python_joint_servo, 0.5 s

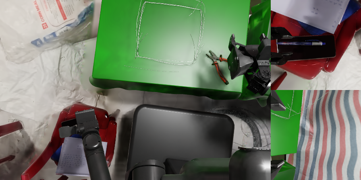R joints -5 -38 31 -125 -57 30 -53, 501 -162 218, 92 0 -40, 1 -100 0, 104. L joints 35 22 17 -83 107 2 56, 123 506 -148, -3 20 -98, 98 19 1, 34. Camera 228 262 1165, 6 0 -100, 0 -100 0
right.servo_j([-0.085, -0.665, 0.534, -2.183, -0.988, 0.532, -0.918])
right.gripper.move(0.104)
left.servo_j([0.605, 0.382, 0.296, -1.455, 1.861, 0.036, 0.984])
left.gripper.move(0.034)

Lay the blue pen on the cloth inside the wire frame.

right.servo_j([-0.072, -0.619, 0.522, -2.129, -0.689, 0.746, -0.464])
right.gripper.move(0.105)
